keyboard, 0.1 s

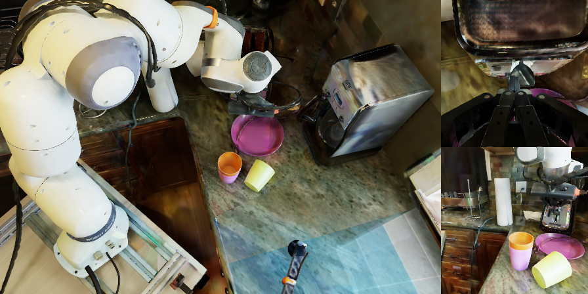R 98 875 676, 2 88 48, 100 1 -8, 0. Camera 1009, 1 89 46, 100 -1 0

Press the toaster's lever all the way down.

> f5
